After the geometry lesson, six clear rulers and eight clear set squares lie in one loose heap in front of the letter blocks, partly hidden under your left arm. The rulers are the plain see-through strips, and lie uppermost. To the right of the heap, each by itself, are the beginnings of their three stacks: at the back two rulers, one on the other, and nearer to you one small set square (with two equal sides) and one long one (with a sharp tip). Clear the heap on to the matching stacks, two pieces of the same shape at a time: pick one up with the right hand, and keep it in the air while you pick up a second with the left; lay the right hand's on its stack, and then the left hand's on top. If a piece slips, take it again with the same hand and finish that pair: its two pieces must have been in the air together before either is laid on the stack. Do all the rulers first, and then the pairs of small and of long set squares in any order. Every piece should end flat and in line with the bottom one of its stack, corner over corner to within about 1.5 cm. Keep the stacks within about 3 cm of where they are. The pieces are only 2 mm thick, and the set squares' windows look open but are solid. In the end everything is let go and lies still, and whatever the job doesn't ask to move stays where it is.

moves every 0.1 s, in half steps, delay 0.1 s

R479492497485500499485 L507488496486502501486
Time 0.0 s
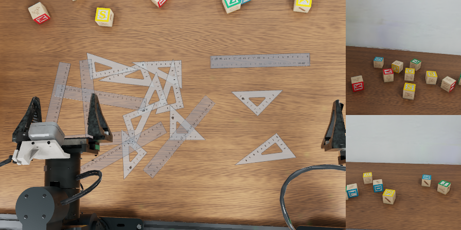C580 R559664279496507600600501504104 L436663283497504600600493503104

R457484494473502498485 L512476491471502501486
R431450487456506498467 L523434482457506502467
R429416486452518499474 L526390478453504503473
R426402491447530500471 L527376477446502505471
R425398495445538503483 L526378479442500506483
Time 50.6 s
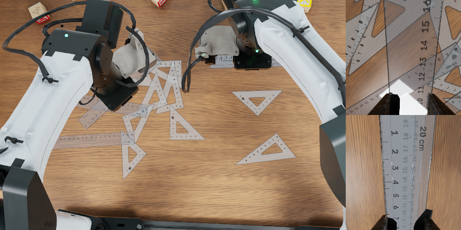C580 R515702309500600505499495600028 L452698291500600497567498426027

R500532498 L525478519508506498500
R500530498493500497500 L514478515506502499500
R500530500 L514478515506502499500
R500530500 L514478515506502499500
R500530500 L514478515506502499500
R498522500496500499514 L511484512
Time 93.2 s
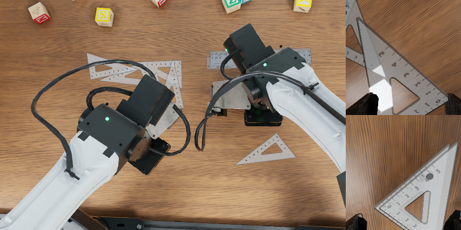C580 R521709285501600500499500600066 L465697262500600498579499438053

R514402540512510505507
R549404567512526507500 L527498510500510500500
R577416585512538507500 L550500521500522500500
R600440594512542505500 L589506537499542502500
R606458592509540502500 L609514542497554507500
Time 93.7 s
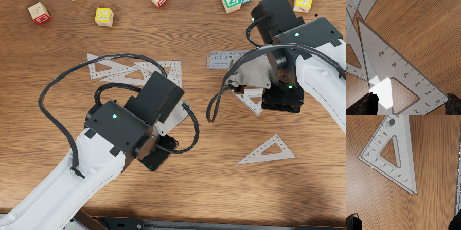C580 R531697293500600499515501599073 L471695265502600501574499433053

R607474588504536501500 L626516548497566507500
R607488586500534500500 L632516553499572506500
R594492575500528502500 L632516555500574508500
R580490568502524501500 L632518555500578510500
R557486550502516501500 L611520546498570511500
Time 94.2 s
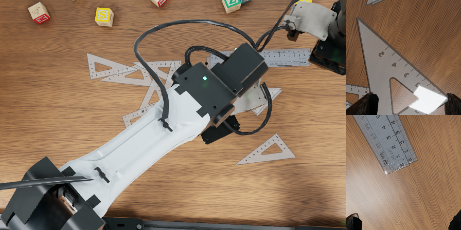C580 R556695310500600500545501589073 L504695279503600501534500406053

R541486542504512501500 L594522540500564510500
R522486526504506501500 L562524529498550511500
R510486516 L544524520498540511500
R503486512 L516526507499524513500
R501486512 L500526500498514511500
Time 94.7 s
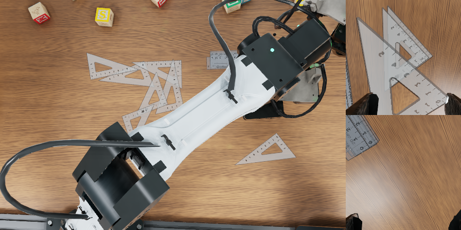C580 R561695314499600500550500587073 L521695287504600502504502400053

R500488510 L490526494496508511500
R502488510 L489526496496504511500
R502490508 L489526496496502511500
R501494504 L486528495497502513500
L489524496498500511500
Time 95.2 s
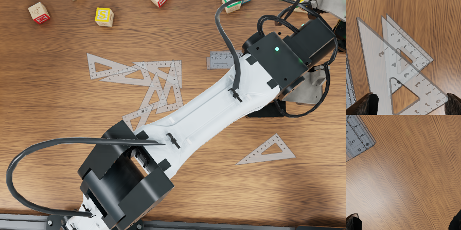C580 R561693315499600501550499587073 L521695286503600501501501400053

L493516497499500506500
L496506499
L498502499
L497502497
L497502497
L497502497
L497502497
L497502497
L497502497
L498502499
L498502499
hold
L498502499
L498502499
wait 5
L500522500
L500544500
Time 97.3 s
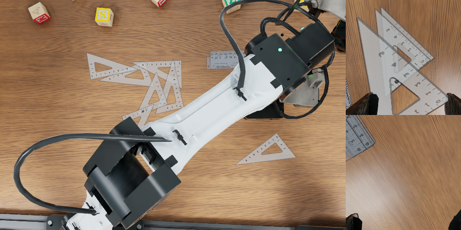C580 R561693315499600501550499587073 L519698286499600500500500400053

L502556500
L504558501
L502548501
L503538503
L505522505
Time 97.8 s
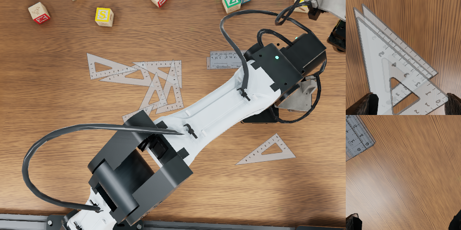C580 R561693315499600501550499587073 L519708285498600499500499400053

L505510505
L505506505
L506504507
L508504506
L508504506
L505502505502500500514
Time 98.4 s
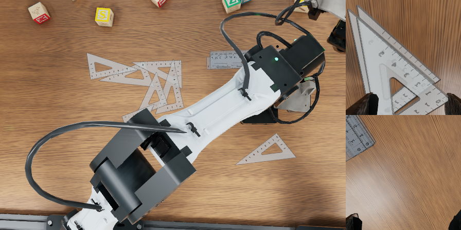C580 R561693315499600501550499587073 L519709285498600500500500400053

L503502503500500500513
L503492503500500500507
L503482503
L505460505
L508440506
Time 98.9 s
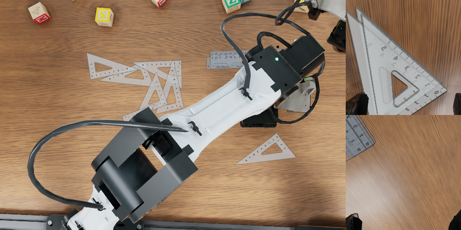C580 R561693315499600501550499587073 L518710285497600499500499400066

L489424505505492495508
L467414501506484492508
R475500491500510500500 L417414487506452492500
R449500483498520500500 L378416477508422492500
R410500466498538500500 L349434478508404492500
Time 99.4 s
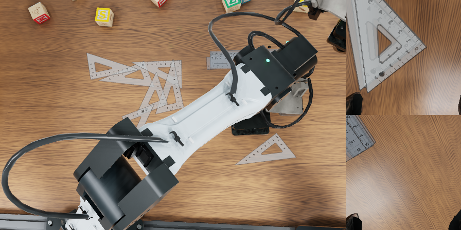C580 R560693315499600501551499586073 L510702281495600497511497401073

R375500447498552500500 L343450477508402492500
R355496435500564500500 L339466472507406494500
R352486440504574501500 L338472468507412494500
R355484442506582501500 L340478468507418494500
R357488441504586501500 L342480467507422494500
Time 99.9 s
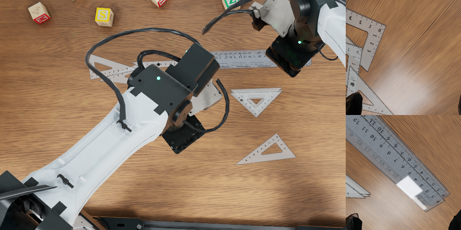C580 R533695306499600498571502570073 L475696273496600497566500425073

R356492439504588501500 L342484467507424494500
R357492441504588501500 L341488463507428496500
R356492446504588501500 L342492459505430497500
R351494453504588501500 L343494455503432497500
R355504450502590500500 L365494458503444495500
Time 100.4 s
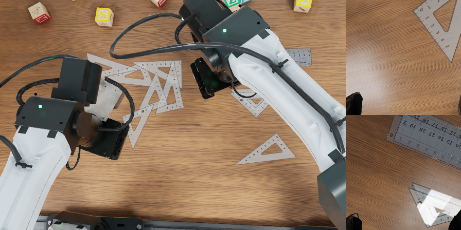C580 R500693294498600501594502534073 L440695267498600499596501473073

R358510445500588498500 L386494461503454495500
R358508447501588498500 L421494471505468495500
R357506450503588497500 L445494478505478495500
R375506458503580497500 L476494487505490495500
R391506464506572499500 L494494493505498497500
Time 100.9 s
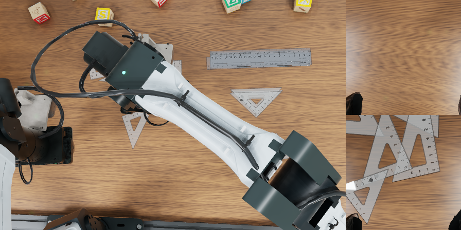C580 R469693282498600500599502489073 L419695261499600498600501507073

R423506477506558499500 L504494499505502497500
R441506487506548499500 L504494499
R470506495505532497500 L503494497
R486508501507520496500 L505494497
R498508500505512495500 L504494499
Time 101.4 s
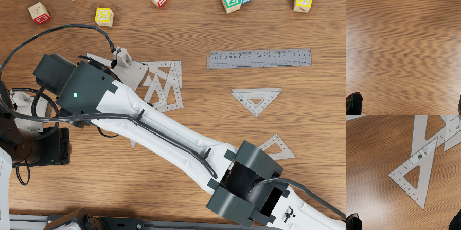C580 R454693278498600500592502462073 L418695260499600499600501507073

R500506500505508495500 L504496499
R502508500505506495500
R502510500505504495500
R501510498505502495500
R503510497
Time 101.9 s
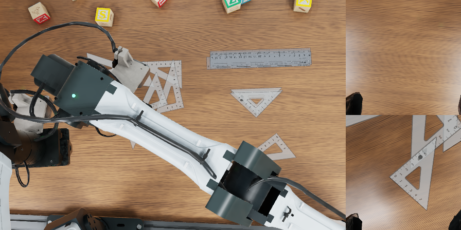C580 R454693278499600502591502458073 L418695260500600501600500507073

R503510497
R506510499
R504508499
R502506500
hold
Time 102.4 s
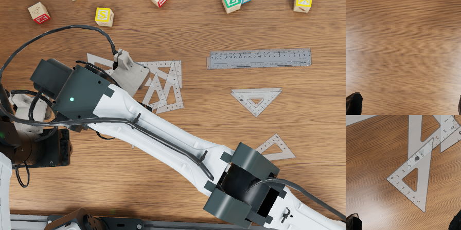C580 R454694277501600503591500458073 L419695260500600501600500507073

hold
hold
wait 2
R498524500
R498550499
R505558495
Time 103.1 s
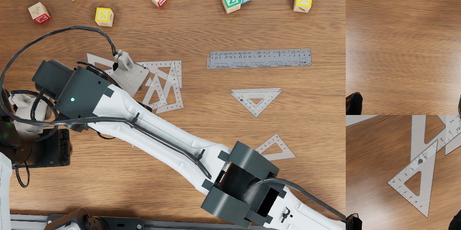C580 R454699278501600503591500458073 L419695260500600501600500507073

R505544497
R500524500
R496512501502500508500
R495500503502500508500
R497496503501500506500
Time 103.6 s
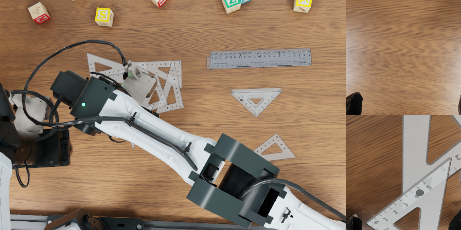C580 R455712277503600502591498458073 L419695260500600501600500507073

R498494500
R498494500
R498494500
R498494500
R498494500500498502495
R498494500500498502495
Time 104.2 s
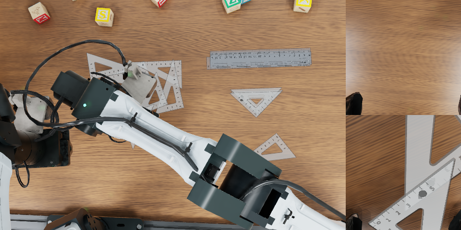C580 R455713277502600502591499458072 L419695260500600501600500507073

R498494500500500502495
R498494500500500502495
R498494500500500502495
R498494500500500502495
R498494500500498502495
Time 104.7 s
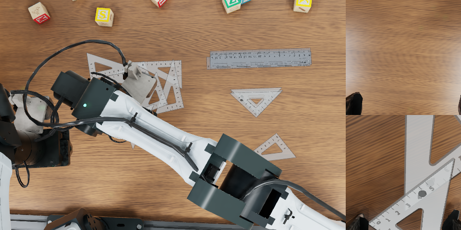C580 R455713277502600502591499458063 L419695260500600501600500507073

R498494500500498502495
R498494500500500502495
R498494500500500502495
R498494500500498502495
R498494500500498502495
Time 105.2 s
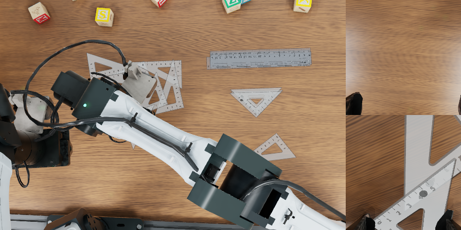C580 R455713277502600502591499458055 L419695260500600501600500507073

R498494500500500502495
R498494500500500502495
R498494500500500502495
R495486503500498502507
R489480505
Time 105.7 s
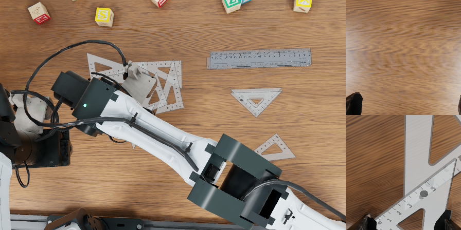C580 R455713277502600502591499458054 L419695260500600501600500507073

R489468505
R487456507
R489440505
R489426505
R502426508501488506500
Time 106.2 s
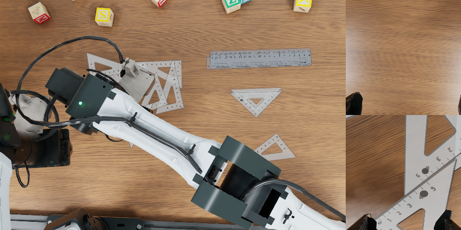C580 R455706277502600502591499458054 L419695260500600501600500507073

R520436508501476506500
R547446509500446502500
R560438511501420504500
R573434524502404508500
R584440525500394508500
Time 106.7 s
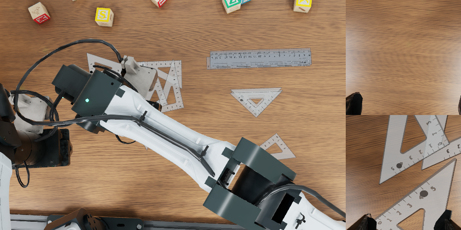C580 R463701276505600500598495482054 L419695260500600501600500507073

R596454523499388506500 L522500513500508500500
R602462521499384504500 L545500526500514500500
R607468520499382504500 L581500547500524500500
R610470521501380504500 L603498562500528500500
R612472523501380504500 L619498577500530500500
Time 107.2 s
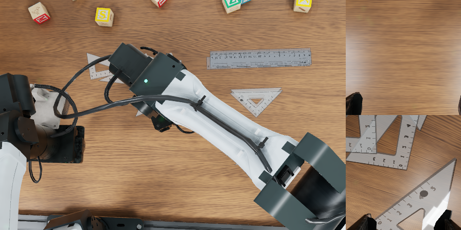C580 R485699280506600499589495544054 L428695263501600499600499495073

R614472522501378504500 L624492592504528499500
R612476523503378503500 L628490599506528501500
R610476523503378503500 L632492596506530501500
R593476521505388503500 L619494587506528501500
R576478519505398503500 L605494578506524499500
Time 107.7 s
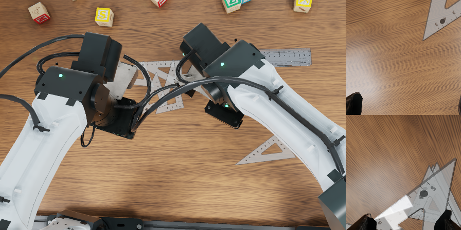C580 R510699284506600499542499591054 L453695277500600497595499468073

R551478515505418503500 L581494563506518499500
R536478512505434503500 L563496551506514499500
R519478510505458505500 L541498534504508499500
R508476508505474505500 L526498525504506501500
R502476508505486505500 L519498520
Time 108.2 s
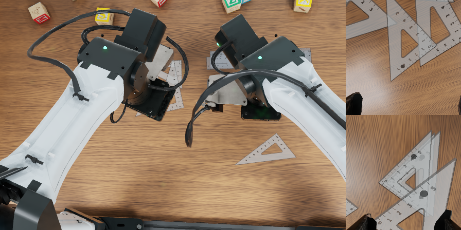C580 R520699285505600500502500600054 L465695285500600498591499459073

R499478506505492505500 L517498519
R497478507505496505500 L515498519
R497478507505498505500 L515498519
R499480506503498505500 L511498514
R499486506 L508500508
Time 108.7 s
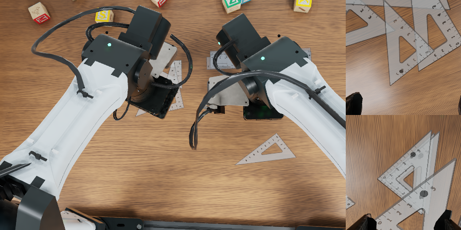C580 R520697286505600502497498600054 L467695287500600499590499457073

R499492504 L503500505
R497496503
R495496503
R495496503
R495496503
R495496503
R497498503
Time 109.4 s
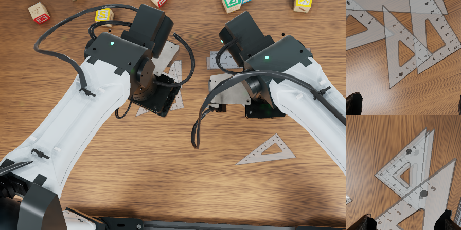C580 R521696286504600503497497600054 L467695288500600499590500457073

hold
hold
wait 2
L502526500499500496500
L504552501499500494500
L500572490493500496500
